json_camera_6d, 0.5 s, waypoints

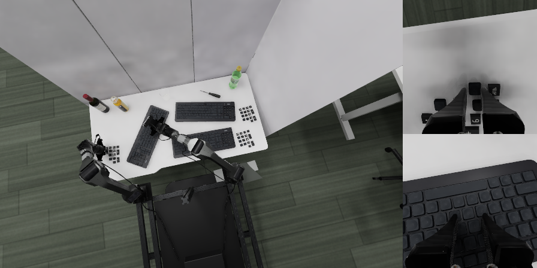R -334 -64 1246, -52 -15 84, 51 -84 16, 30. L -654 122 1213, 1 24 97, -14 -96 24, 18. Camera 1230, 0 -21 -98
{"right": {"position": [-0.334, -0.064, 1.246], "rotation": [-0.685, -0.516, -0.514, 0.512, -0.843, 0.165], "gripper": 0.030}, "left": {"position": [-0.654, 0.122, 1.213], "rotation": [-0.991, 0.134, -0.025, -0.136, -0.962, 0.235], "gripper": 0.018}}

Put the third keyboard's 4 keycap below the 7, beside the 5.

{"right": {"position": [-0.333, -0.056, 1.257], "rotation": [-0.697, -0.518, -0.496, 0.509, -0.844, 0.167], "gripper": 0.031}, "left": {"position": [-0.654, 0.114, 1.183], "rotation": [-0.897, -0.440, 0.043, 0.439, -0.876, 0.201], "gripper": 0.032}}
